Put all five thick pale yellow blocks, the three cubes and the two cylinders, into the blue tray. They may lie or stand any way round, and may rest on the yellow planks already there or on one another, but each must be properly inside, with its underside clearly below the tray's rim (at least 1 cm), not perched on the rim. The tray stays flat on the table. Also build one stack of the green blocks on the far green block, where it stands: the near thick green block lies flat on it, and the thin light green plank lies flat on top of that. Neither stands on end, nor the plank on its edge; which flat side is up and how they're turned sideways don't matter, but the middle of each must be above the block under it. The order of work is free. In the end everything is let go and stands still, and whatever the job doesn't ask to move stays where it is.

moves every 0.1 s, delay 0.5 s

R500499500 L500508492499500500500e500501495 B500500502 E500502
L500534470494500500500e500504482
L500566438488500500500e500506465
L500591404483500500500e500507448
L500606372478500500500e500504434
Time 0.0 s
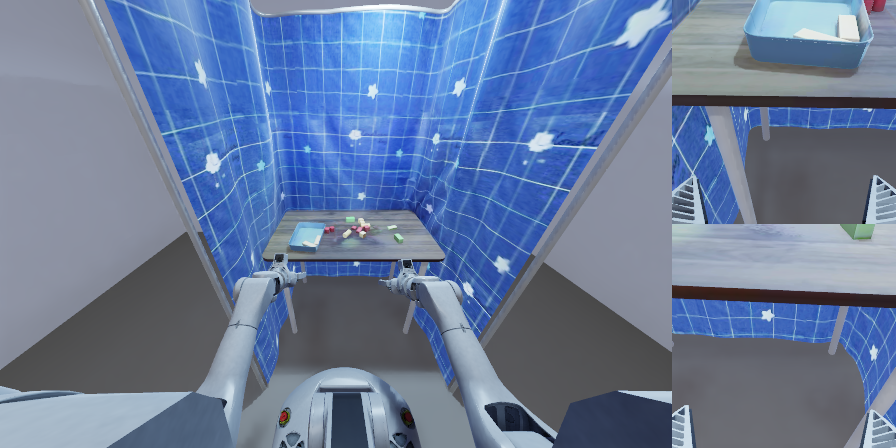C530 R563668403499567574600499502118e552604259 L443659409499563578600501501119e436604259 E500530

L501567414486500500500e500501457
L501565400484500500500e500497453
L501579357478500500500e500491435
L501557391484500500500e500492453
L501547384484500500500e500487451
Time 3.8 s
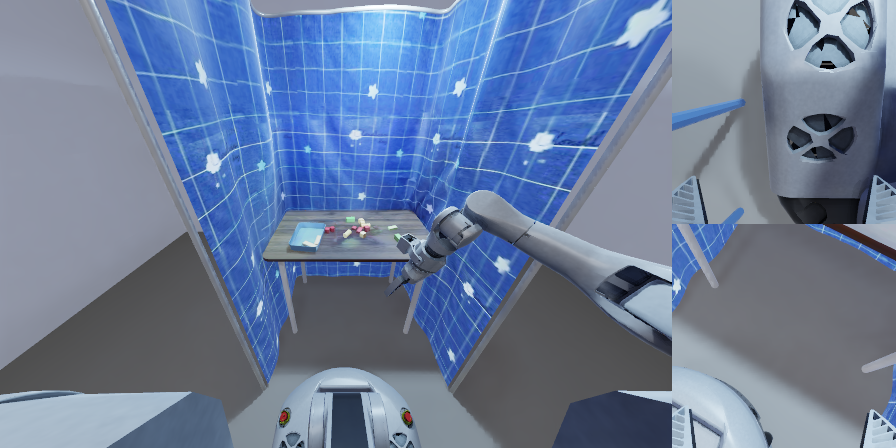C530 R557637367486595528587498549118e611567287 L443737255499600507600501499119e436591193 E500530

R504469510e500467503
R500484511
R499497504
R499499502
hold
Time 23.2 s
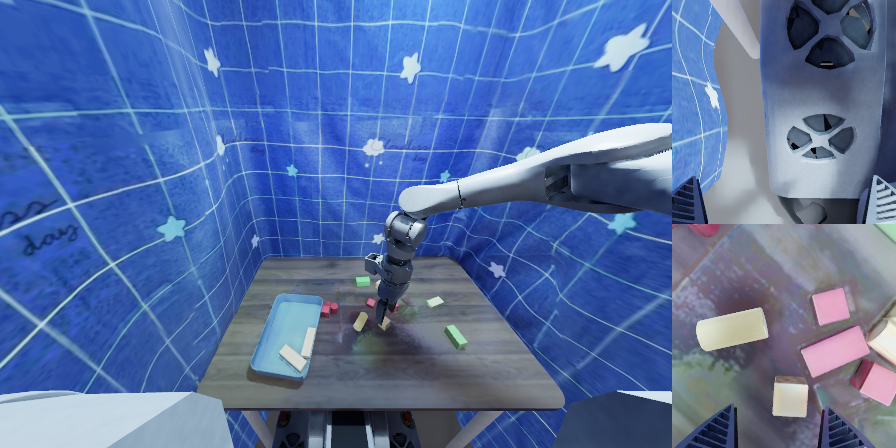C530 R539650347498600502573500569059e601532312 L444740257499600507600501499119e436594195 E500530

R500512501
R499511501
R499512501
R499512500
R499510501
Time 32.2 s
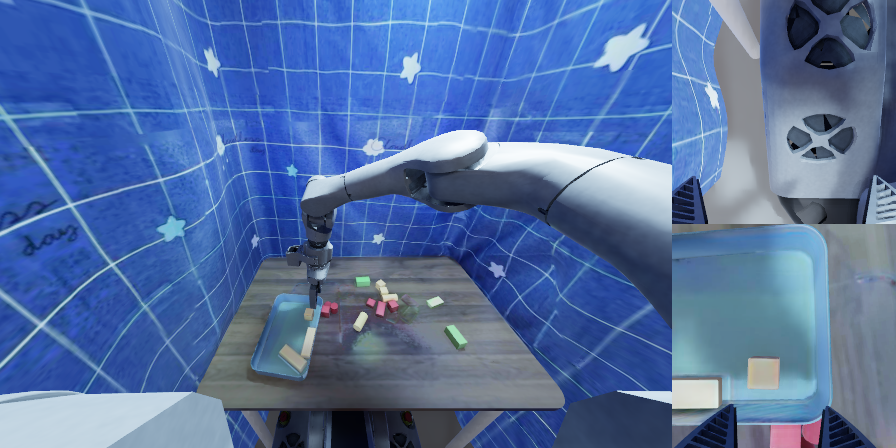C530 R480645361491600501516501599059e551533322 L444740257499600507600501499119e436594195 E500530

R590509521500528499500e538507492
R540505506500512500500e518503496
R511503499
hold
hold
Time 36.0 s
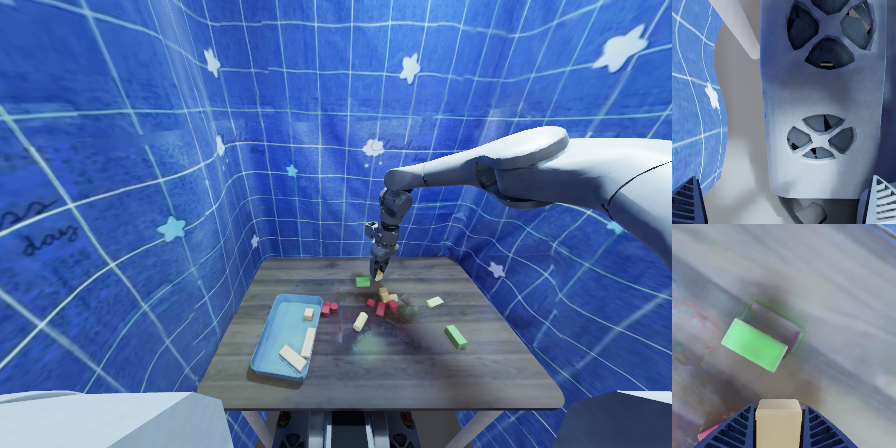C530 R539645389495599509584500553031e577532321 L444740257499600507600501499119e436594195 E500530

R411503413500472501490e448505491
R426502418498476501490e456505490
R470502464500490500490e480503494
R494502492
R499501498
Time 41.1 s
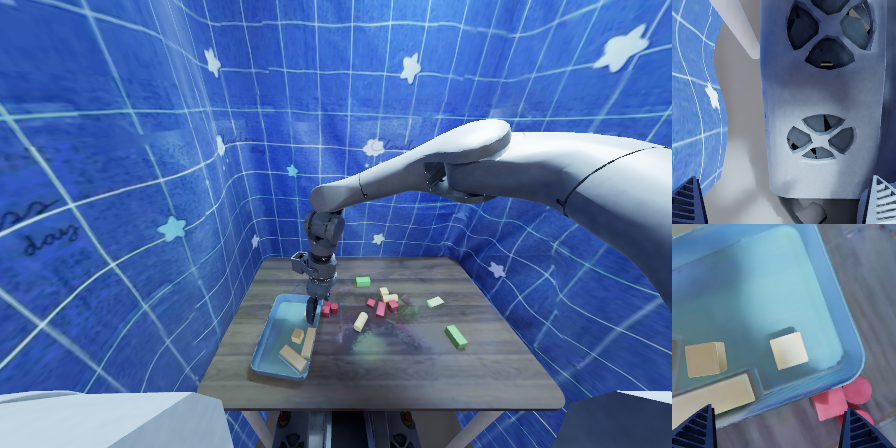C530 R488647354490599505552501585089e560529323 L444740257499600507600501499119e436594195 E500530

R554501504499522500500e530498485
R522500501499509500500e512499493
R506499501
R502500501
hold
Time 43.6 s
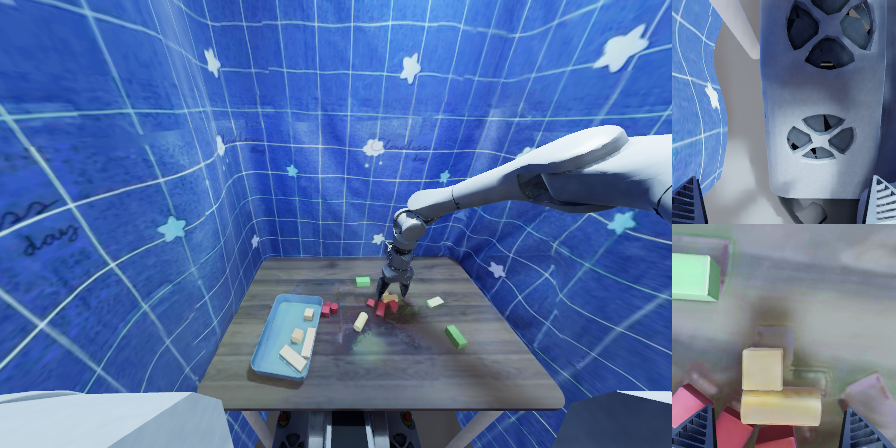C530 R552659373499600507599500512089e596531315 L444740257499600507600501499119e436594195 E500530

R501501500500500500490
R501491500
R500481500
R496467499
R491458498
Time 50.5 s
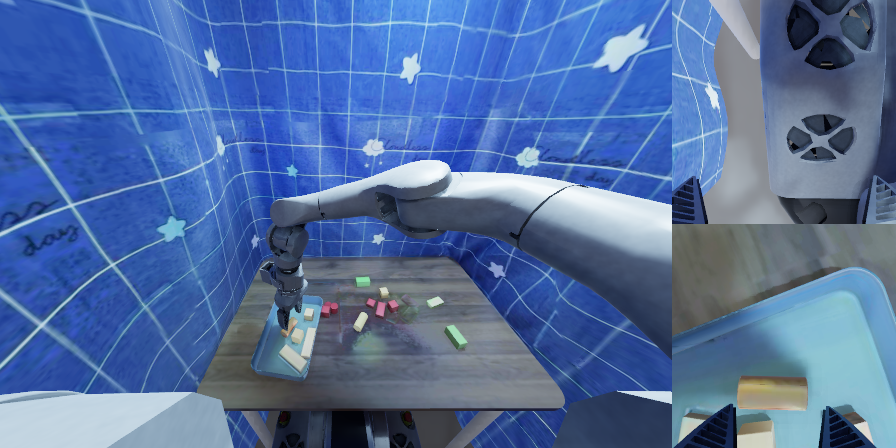C530 R461651347489599505544500590060e536542317 L444740257499600507600501499119e436594195 E500530

R496498501
R497499501
R498499502
R499499501
hold
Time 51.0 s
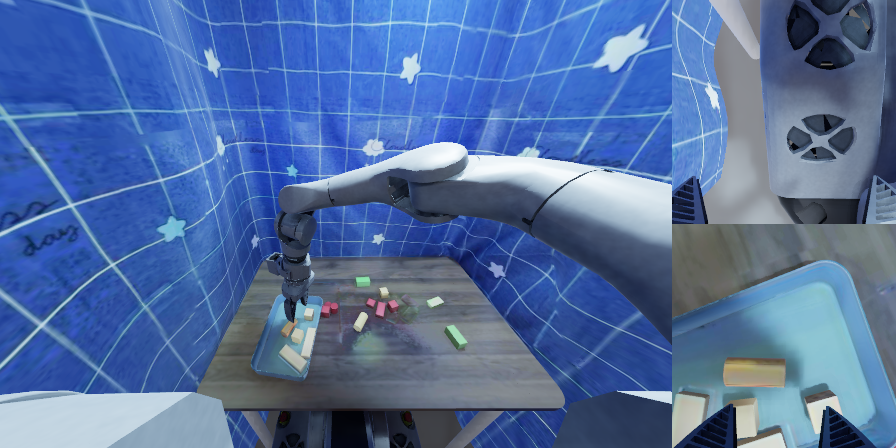C530 R466646349489599505544500590060e541537320 L444740257499600507600501499119e436594195 E500530

hold
hold
hold
R508501506500503500500e507499502
R529504523500510500500e522497506
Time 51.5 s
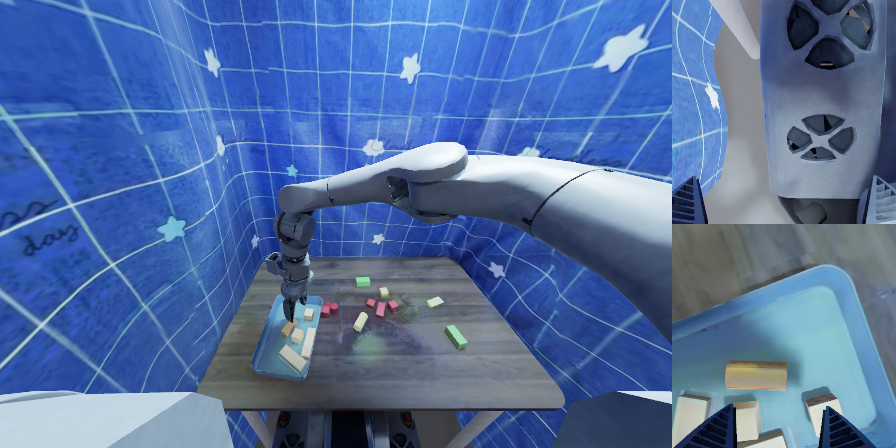C530 R465645349489599505544501590060e542537320 L444740257499600507600501499119e436594195 E500530

R558508545500520499500e540493510
R585508559500529499500e555490510
R605507563501536499500e567489506
R618506556500540499500e572488500
R620505543499540499500e569489493
R610504529499537500500e562491488
R588503516500529500500e549493486
R555501507500518500500e530496490
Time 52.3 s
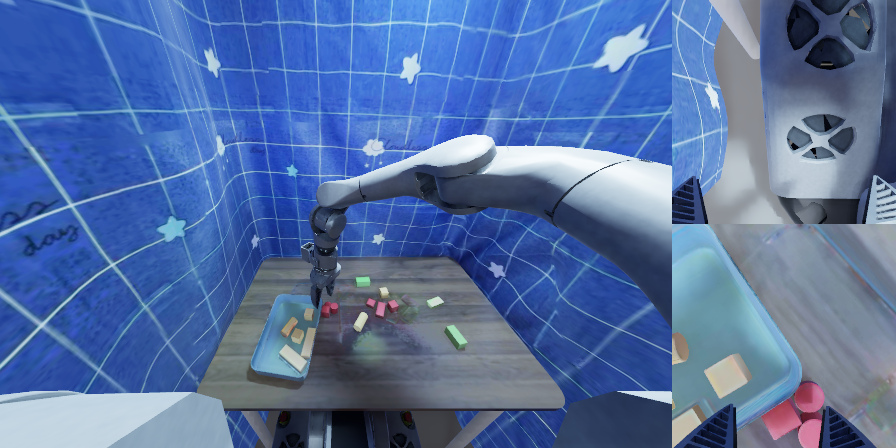C530 R492649366492599507571501571060e557534322 L444740257499600507600501499119e436594195 E500530

R522500502500508500500e512498496
R506500501
hold
hold
hold
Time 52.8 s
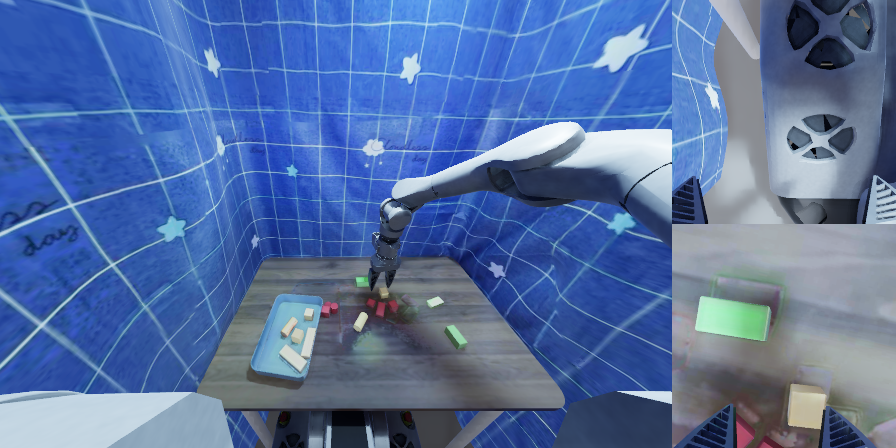C530 R544653381498600508598500518060e586530319 L444740257499600507600501499119e436594195 E500530

R501506500
R502512501
R501516500
R500513499
R500513499
R500515500
R500514499
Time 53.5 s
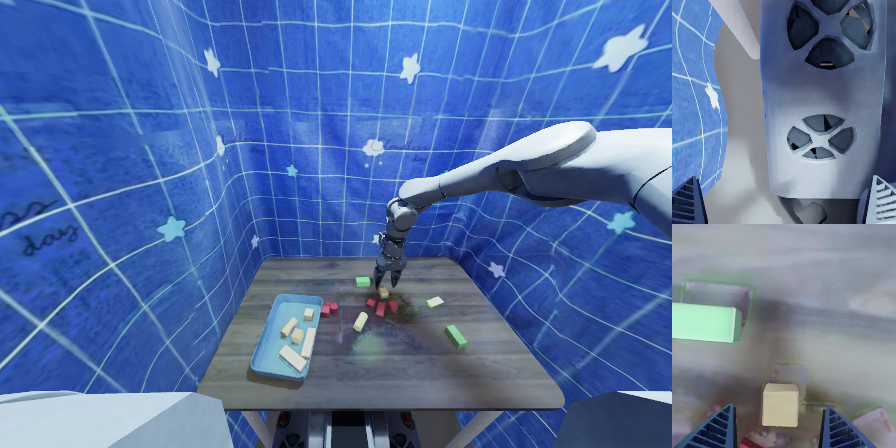C530 R547653381499600508599500513060e589530318 L444740257499600507600501499119e436594195 E500530

R499513499
R500512499
R500508499500500500460
R500504499500500500460
R499502500500500500479
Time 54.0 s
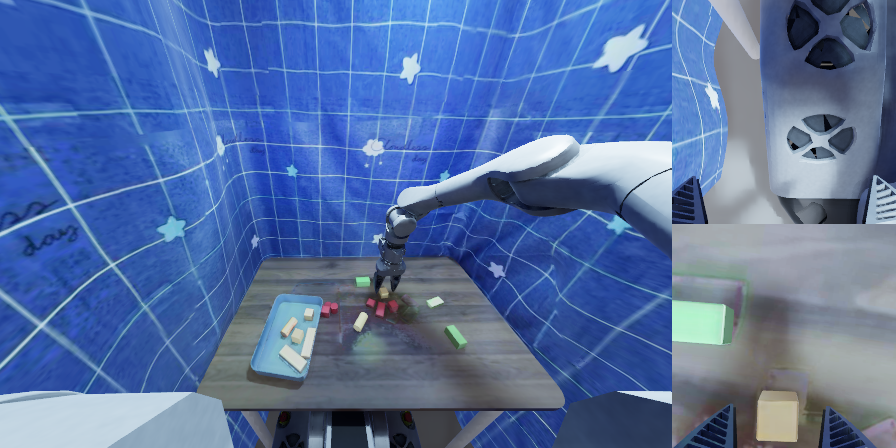C530 R547660382499600508599500513060e588534319 L444740257499600507600501499119e436594195 E500530

R499502500500499500489
R500502499500499500489
R500502498499500500489
R500492498
R500482498
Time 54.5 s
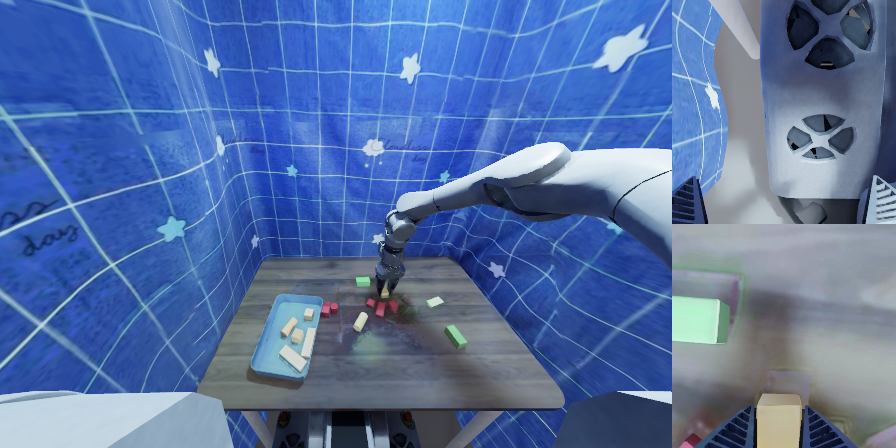C530 R547663382499600508599500513031e587536319 L444740257499600507600501499119e436594195 E500530

R495467497
R489458496
R484461496e506483498
R481469496e504489498
R490486494
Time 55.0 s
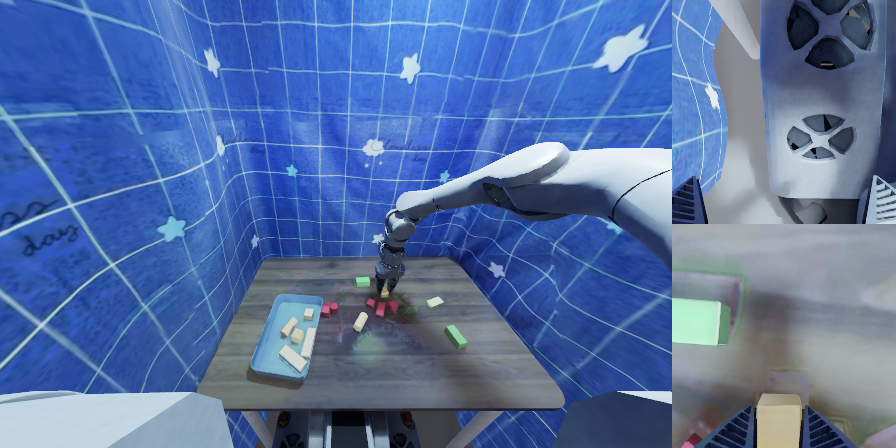C530 R547661382499600508599500513031e587535319 L444740257499600507600501499119e436594195 E500530

R496494499
R498497500
R498498500
R498498500
R498498500
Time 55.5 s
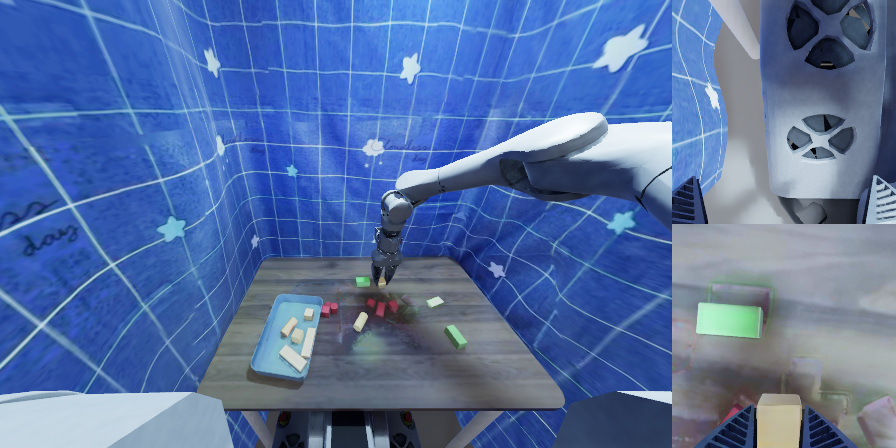C530 R542646379499600508599500513031e589527318 L444740257499600507600501499119e436594195 E500530

R498498500
hold
hold
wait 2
R493501499500497500490e497501501
R475502497501490499490e485504505
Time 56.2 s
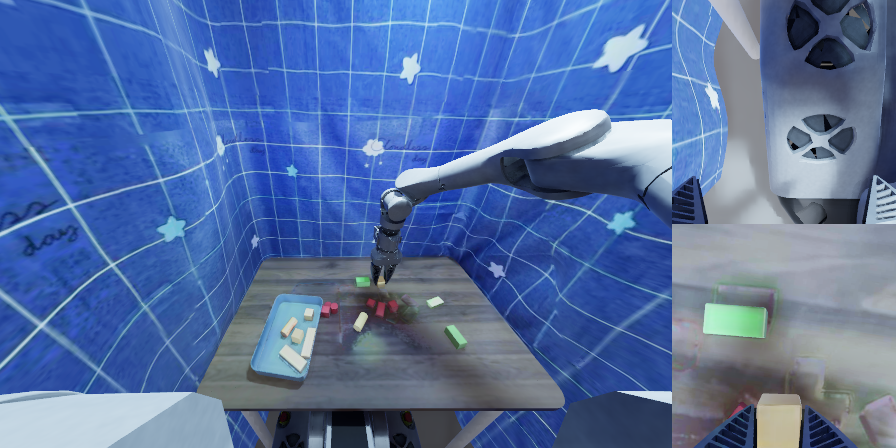C530 R541645379499600508599500513031e588527319 L444740257499600507600501499119e436594195 E500530

R450504493501481499490e469508510
R426507483501473499490e454514512
R409509470500467498490e442519510
R397511455499464499490e432523506
R392511442499464499490e428524498
R394508430499465500490e427525490
R401505423498467501490e431523483
R416502422498471501490e439520478
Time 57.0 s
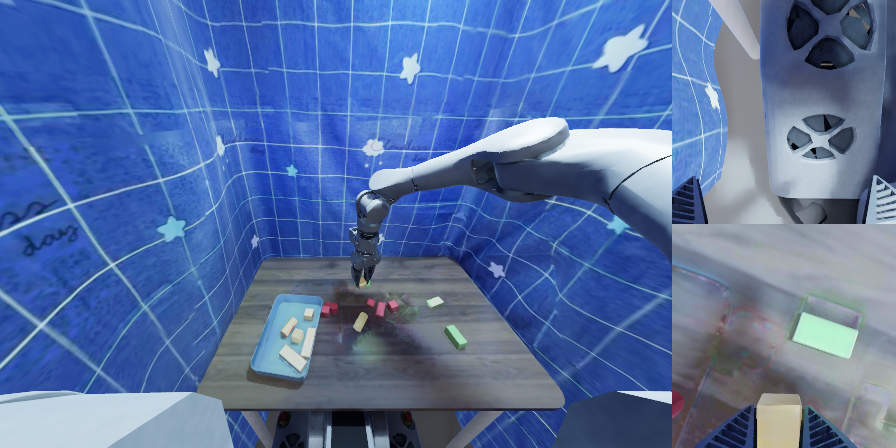C530 R518645376498599510591498542031e575530322 L444740257499600507600501499119e436594195 E500530

R432499429498476502490e449516477
R450498442498483502490e463512480
R471499463498490501490e476508486
R489501485499496500490e489504493
R498502496
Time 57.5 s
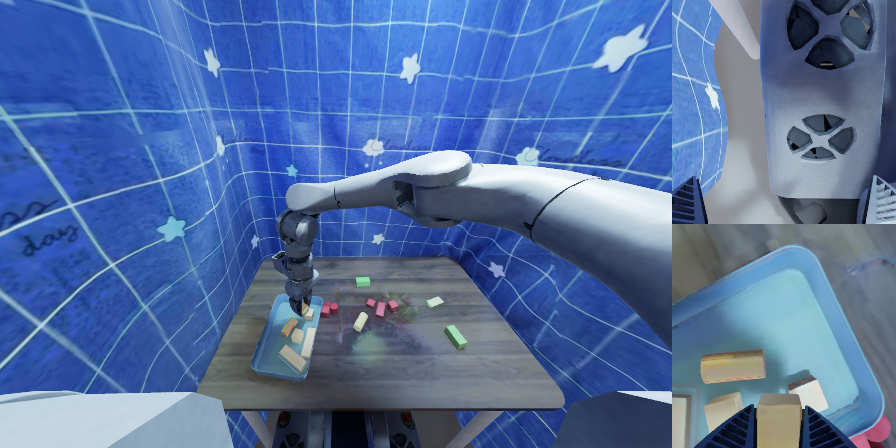C530 R466646348492599507550498587031e541540319 L444740257499600507600501499119e436594195 E500530

R500502499
R500502498
R500502498
hold
hold
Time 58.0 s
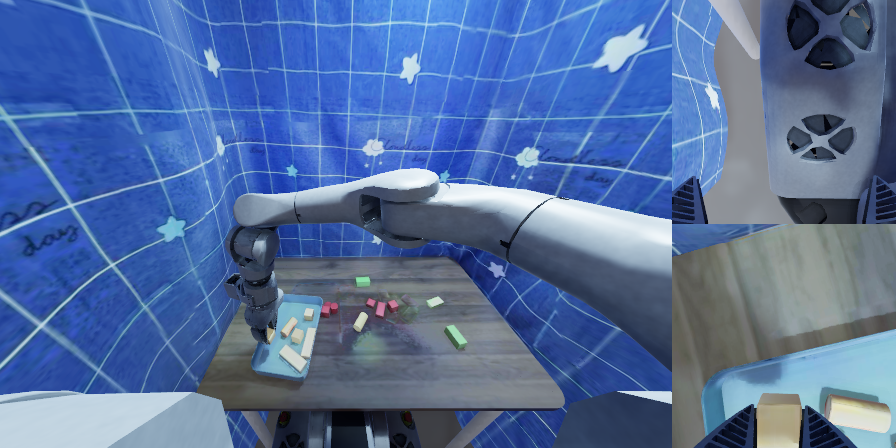C530 R448645329489599503530500595031e527545312 L444740257499600507600501499119e436594195 E500530

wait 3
R500506501
R500512501
R499515500
R498513500e499497500
R499513500e499496500
R496509503
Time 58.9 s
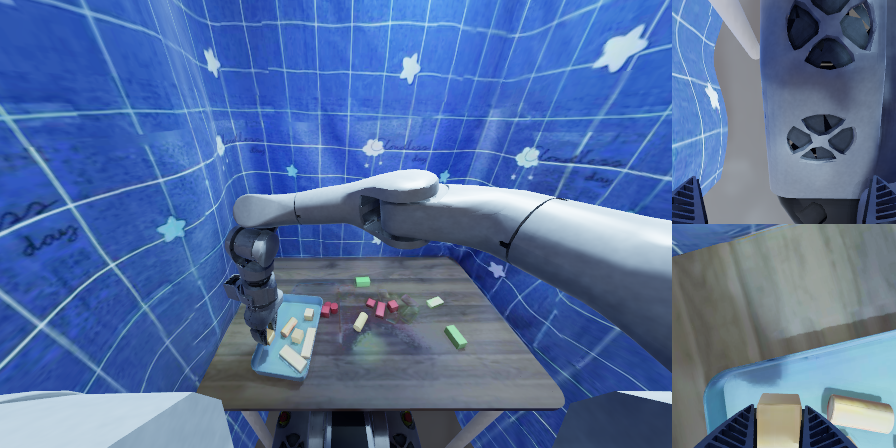C530 R448645328489599503530501595031e527545312 L444740257499600507600501499119e436594195 E500530

R498512502
R498515501
R498509500
R498508499
R498512501
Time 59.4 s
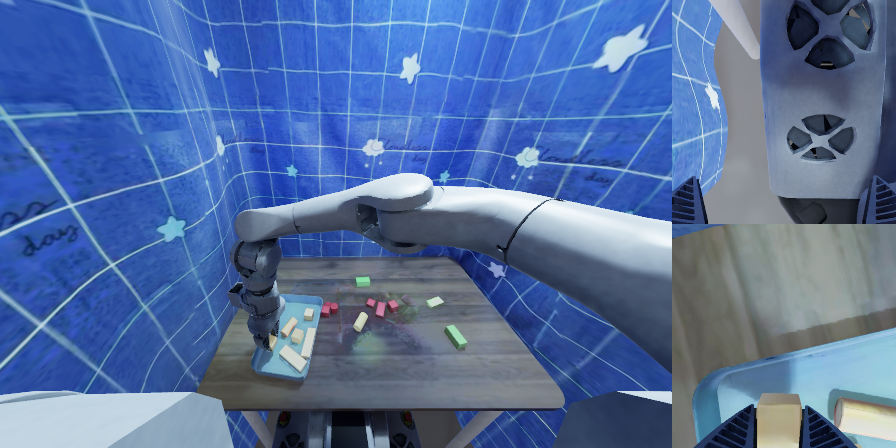C530 R448652328489599503530501595031e526547311 L444740257499600507600501499119e436594195 E500530

R498511501
R498509500
R499509500
R499506500501500500517
R498502501500500500517
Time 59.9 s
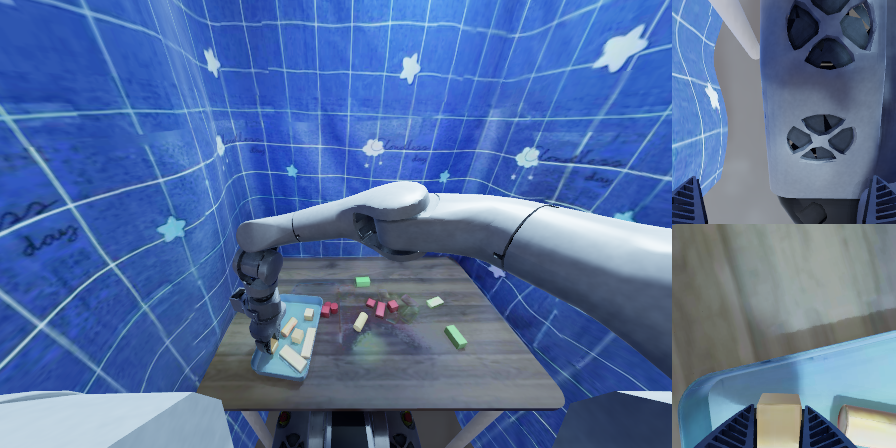C530 R448658328489599503530501595031e526549310 L444740257499600507600501499119e436594195 E500530

R498500502500500500512
hold
hold
hold
hold
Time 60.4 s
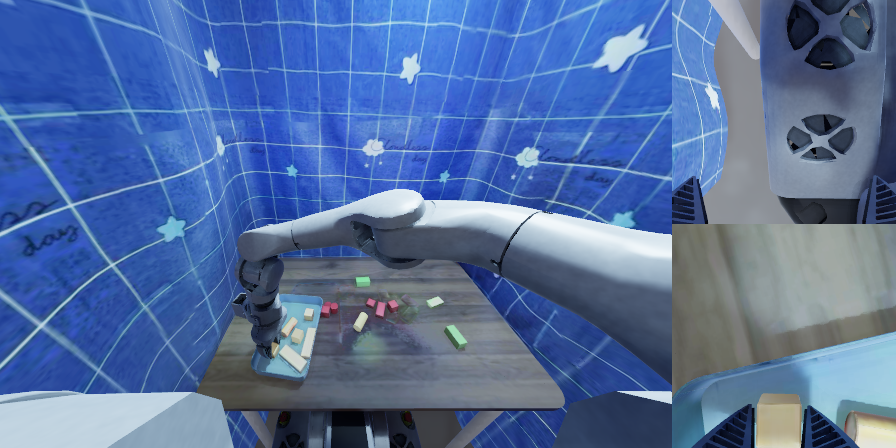C530 R448662328489599503530500595039e525552309 L444740257499600507600501499119e436594195 E500530

R501486501
R501472500
R514459506501500501540
R529453512501500501540e537461528
R523470512501501500527e525471518
R506488512502501500510
R499498503500500500505
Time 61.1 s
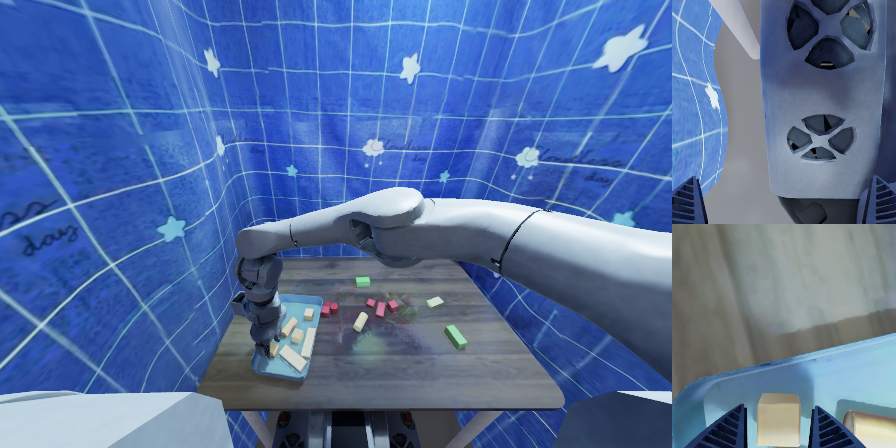C530 R448659328490599503530501595045e526550310 L444740257499600507600501499119e436594195 E500530

R499499501
hold
hold
hold
R508501507501501500500e507497503
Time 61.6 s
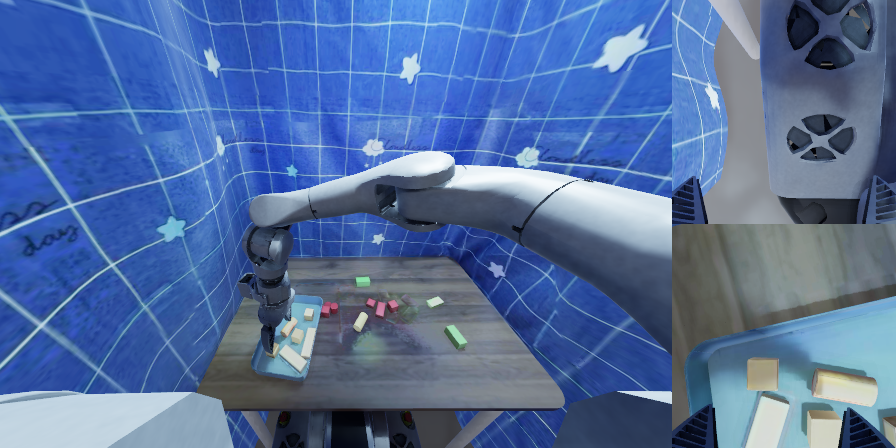C530 R455646330489599503530500595089e535540317 L444740257499600507600501499119e436594195 E500530

R531505523502503498500e522488510
R561508542503506496500e540476516
R585505550502509496500e556465517
R600500547501511497500e567458512
R601494535499513498500e570457504
R588491519497513500500e564460495
R566491506497511503500e553468491
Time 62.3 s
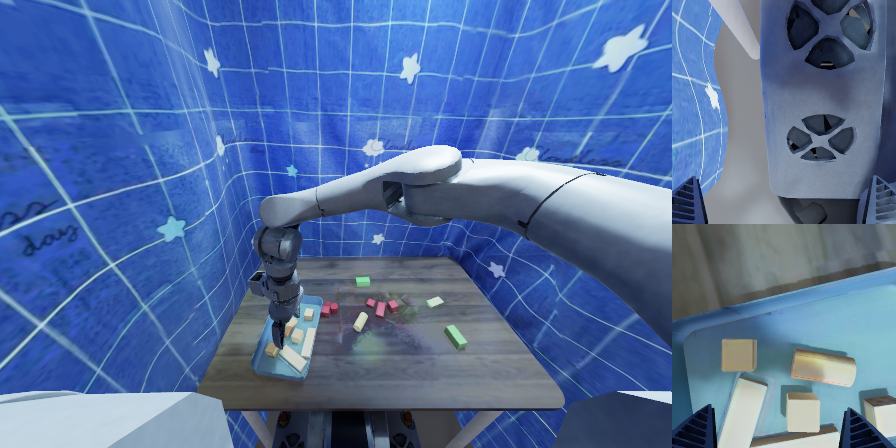C530 R465648336493600505532498595089e541536319 L444740257499600507600501499119e436594195 E500530

R537492502499508503500e535479492
R512494502500504502500e514491496
R500497501
hold
R498500499
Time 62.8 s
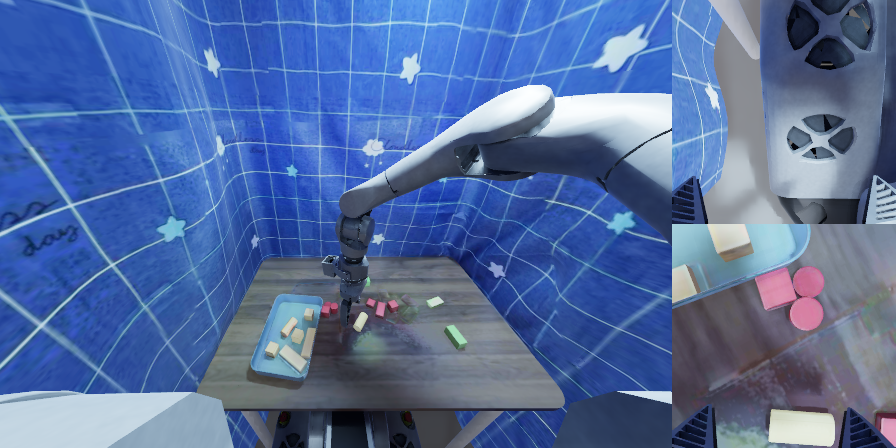C530 R514649350500600502550499587089e569519322 L444740257499600507600501499119e436594195 E500530

R498500499
hold
hold
R499506500
R499512501
R500516501
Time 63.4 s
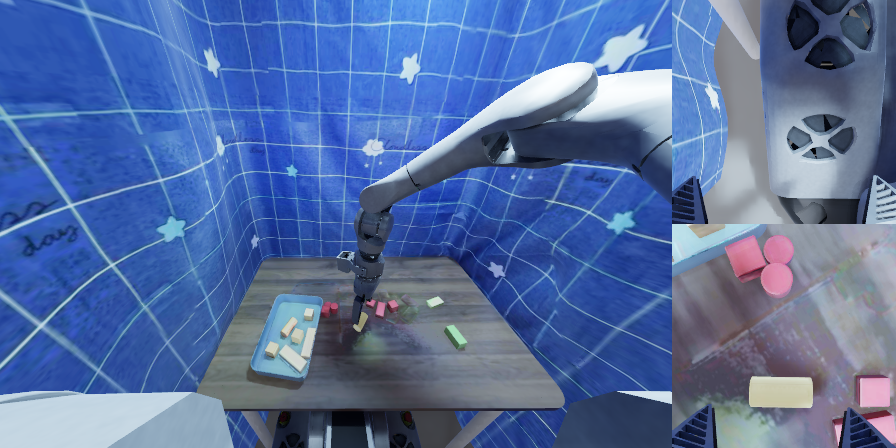C530 R520647351498600502554500584089e577514321 L444740257499600507600501499119e436594195 E500530

R500514501
R500514501
R500515501
R500516500
R500516501
R500516501
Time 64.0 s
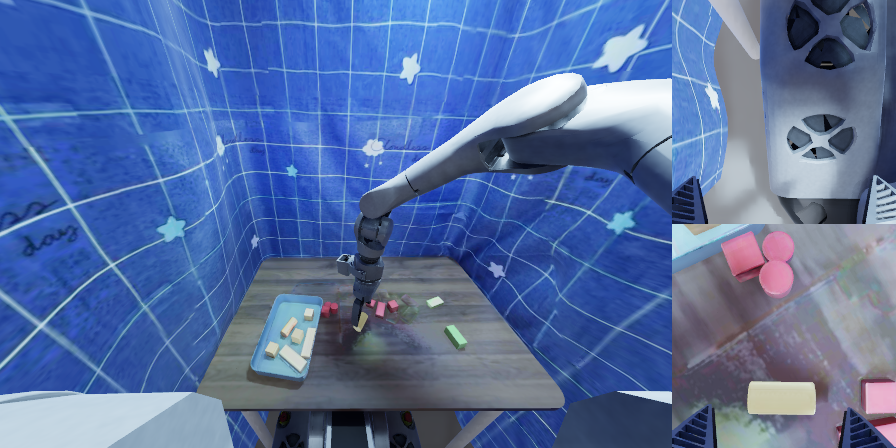C530 R520651351497600501554500584089e577517321 L444740257499600507600501499119e436594195 E500530

R499516500
R500512500
R500510501
R500510501
R500507500500499500460
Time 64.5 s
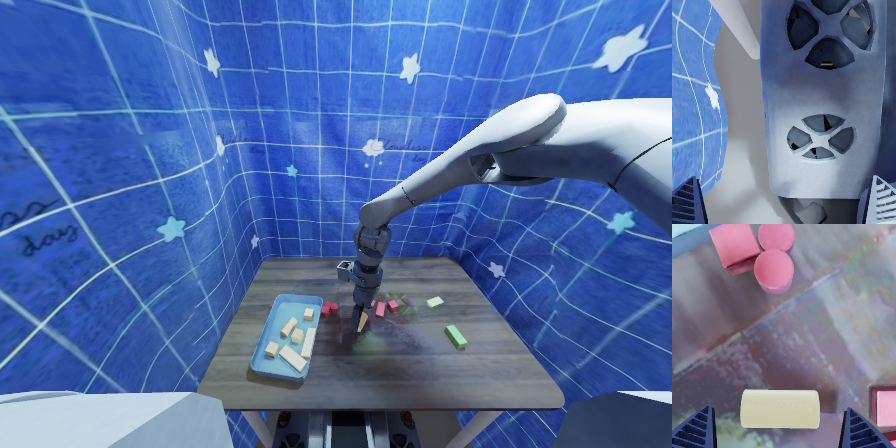C530 R520658351497600501554500584089e576521322 L444740257499600507600501499119e436594195 E500530

R500503501500499500460
R500502502500499500479
R500501501500499500486
R501501500501500499486
R501501500501500499486
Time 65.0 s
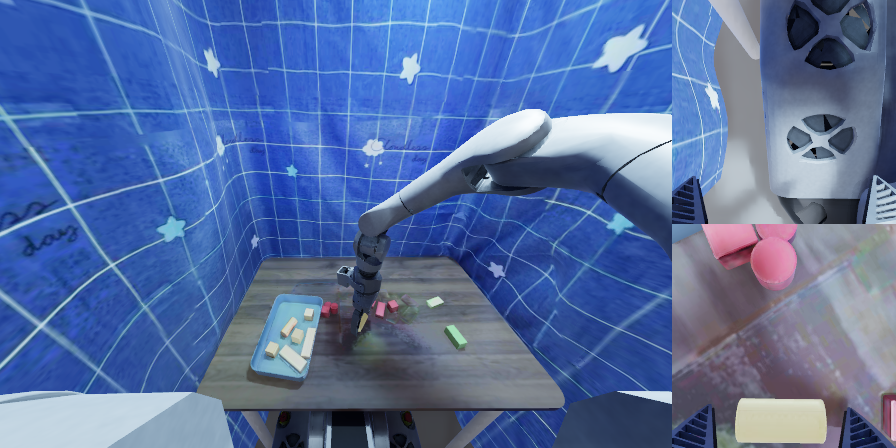C530 R520664351497600501554501584079e575525322 L444740257499600507600501499119e436594195 E500530

R500492499
R500482499
R496467502
R489457503
R485461503
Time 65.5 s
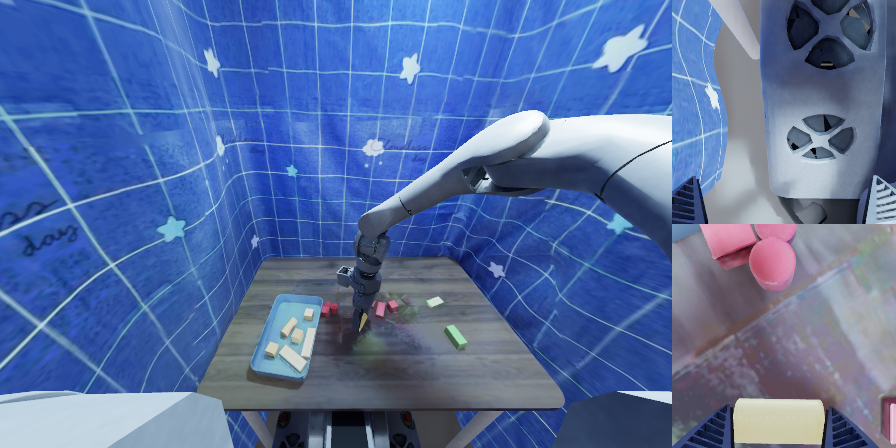C530 R520664351497600502554500584064e575525322 L444740257499600507600501499119e436594195 E500530

R483470503
R490484502
R497494503
R500498501
R500498501
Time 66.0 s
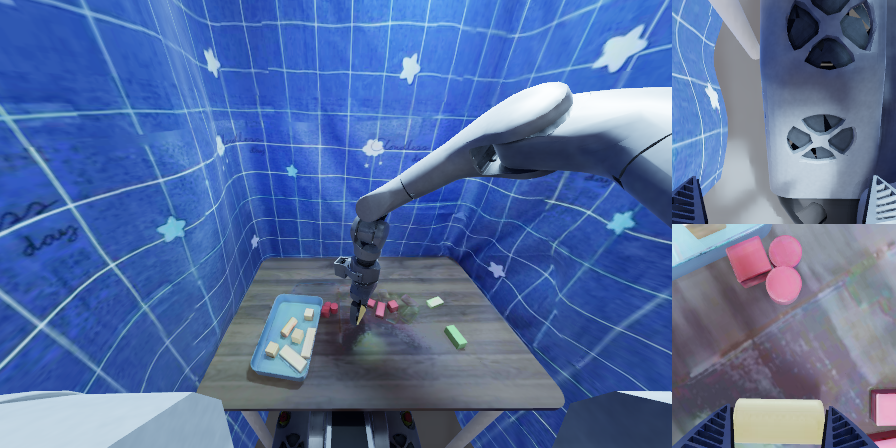C530 R517651350497600501554501584064e575518322 L444740257499600507600501499119e436594195 E500530

R500498501
R500498501
R499498501
hold
hold
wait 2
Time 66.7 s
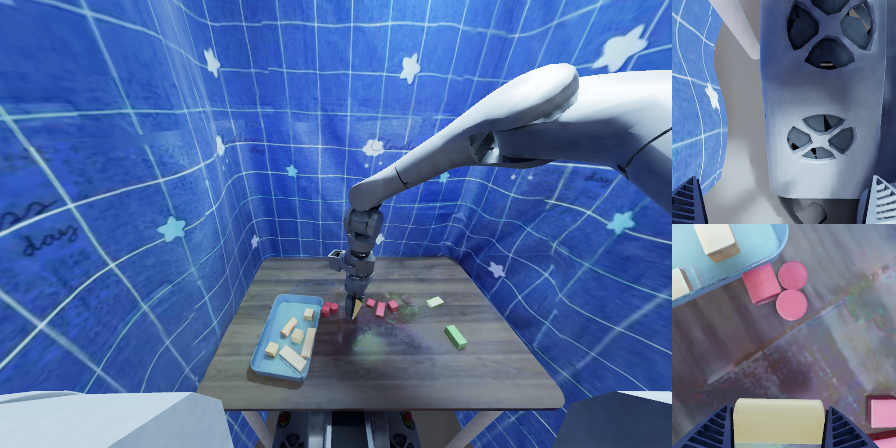C530 R513646351497600502554500584064e572514321 L444740257499600507600501499119e436594195 E500530

R492501504501499501490e496505501
R470503514504496502490e484518504
R442506522507494503490e468535506
R420509521508495505490e455550505
R409510514506497506490e448558498
R410510502503501507490e445561490
R422512491500505508490e449557483
R442516483497506506490e458549479
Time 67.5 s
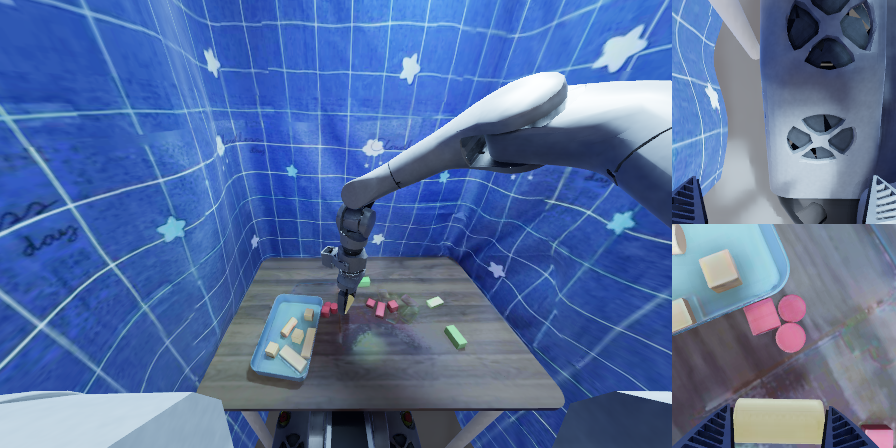C530 R504645356495600507551497586064e567519322 L444740257499600507600501499119e436594195 E500530

R463518480495506504490e466537479
R480516482495504502490e479523485
R494511490498502500490e491511493
R499504496
R499502498
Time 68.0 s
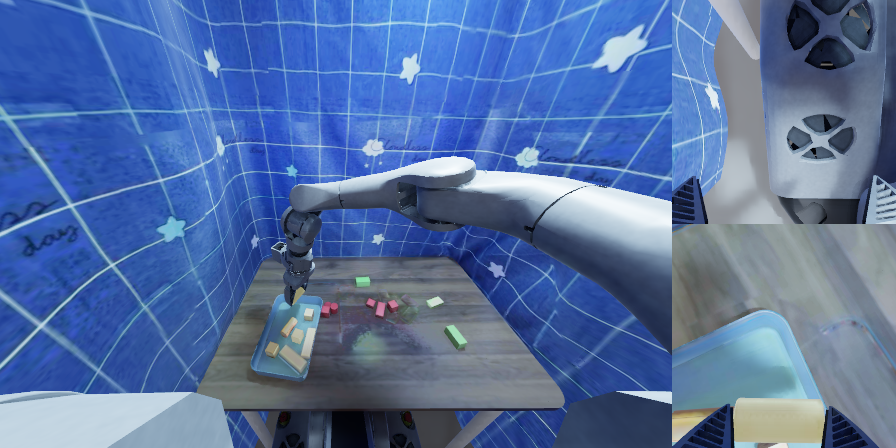C530 R460645363482597517553495585064e543543319 L444740257499600507600501499119e436594195 E500530

R498501498
R499501499
R499501499
hold
hold
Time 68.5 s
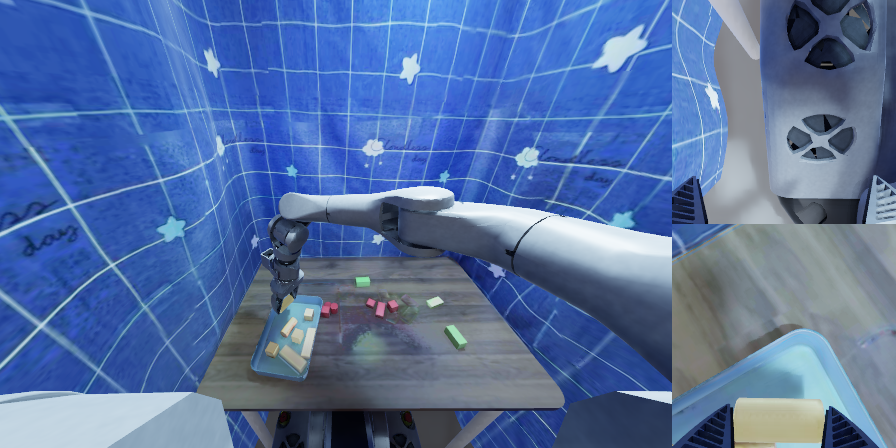C530 R453649359480597514557499582064e535552314 L444740257499600507600501499119e436594195 E500530

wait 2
R499506500
R499512500
R501516501
R501516500
R501516500
R501516500e498501498
R501516500e497501498
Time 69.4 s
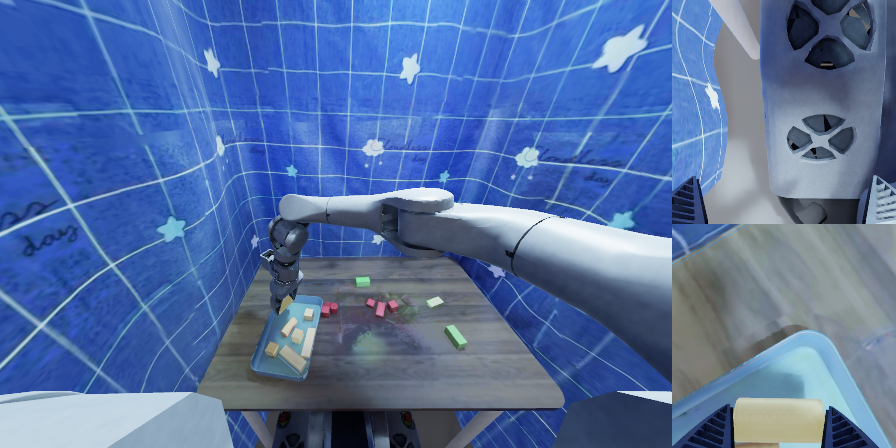C530 R452650358480597514557500582064e535553314 L444740257499600507600501499119e436594195 E500530

R499506503
R501507503
R502512502
R502509501500500499514
R501503500500500500514
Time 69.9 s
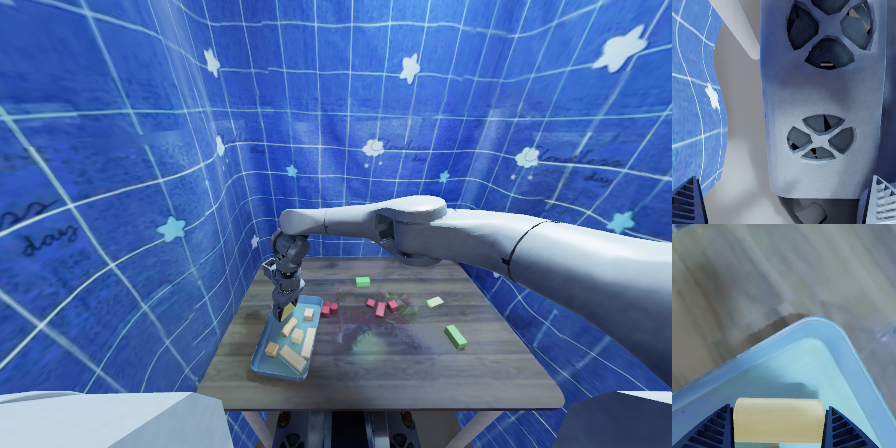C530 R452658358480597513557500582064e534556313 L444740257499600507600501499119e436594195 E500530

R502501500500500500511
R502501501
hold
hold
hold
